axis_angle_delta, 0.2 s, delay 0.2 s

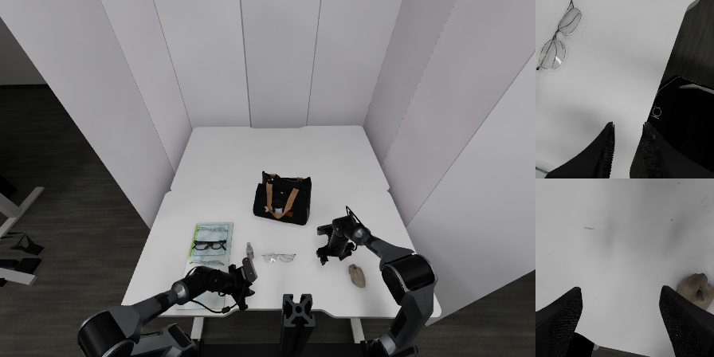R 292 -196 79, -7 4 -100, 25 -97 -6, 69. L 166 110 118, 17 -46 -87, -93 -36 1, 24. Camera -126 27 973, 69 2 -72, 1 -100 -2

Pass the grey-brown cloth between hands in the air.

right position: -0.7 -5.8 -0.3; rotation: -0.23 0.56 -0.79 8.9; gripper: 7.0
left position: 0.0 0.0 0.0; rotation: 0.44 0.33 -0.83 0.1; gripper: 2.4
